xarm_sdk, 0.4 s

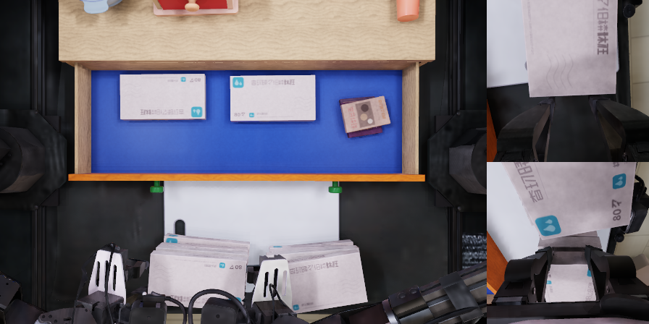R -215 -9 117, 4 34 -94, -100 7 -2, 35. L -206 179 123, -1 -34 -94, -100 7 -2, 35. Camera 1 -3 755, -1 1 -100, 0 -100 -1
right.set_servo_cartesian([-215.2, -8.8, 116.9, -178.9, 20.0, -93.9])
right.set_gripper_position(494)
left.set_servo_cartesian([-205.8, 179.3, 123.3, -178.8, -20.0, -94.6])
left.set_gripper_position(496)

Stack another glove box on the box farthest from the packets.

right.set_servo_cartesian([-165.7, 5.1, 156.3, -179.7, 21.1, -96.4])
right.set_gripper_position(488)
left.set_servo_cartesian([-164.5, 179.6, 157.1, -179.2, -20.9, -91.5])
left.set_gripper_position(485)
